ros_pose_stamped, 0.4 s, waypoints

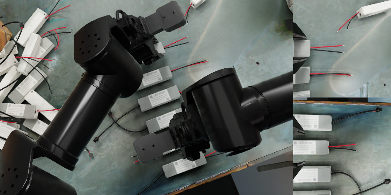R 272 -67 63, 0 14 -99, 100 0 0, 46. L 502 -91 52, 0 -42 -91, -100 0 0, 31. Camera 221 35 975, 19 -7 -98, -35 -94 0
right_pose: {position: {x: 0.2720, y: -0.0672, z: 0.0630}, orientation: {x: -0.706, y: -0.705, z: -0.051, w: 0.048}}
right_gripper: {position: 0.0458}
left_pose: {position: {x: 0.5022, y: -0.0912, z: 0.0518}, orientation: {x: 0.690, y: -0.691, z: 0.152, w: 0.153}}
left_gripper: {position: 0.0306}

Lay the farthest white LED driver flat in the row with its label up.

right_pose: {position: {x: 0.2702, y: -0.0666, z: 0.0326}, orientation: {x: -0.702, y: -0.708, z: -0.051, w: 0.049}}
right_gripper: {position: 0.0467}
left_pose: {position: {x: 0.5032, y: -0.0908, z: 0.0271}, orientation: {x: 0.689, y: -0.692, z: 0.153, w: 0.153}}
left_gripper: {position: 0.0000}
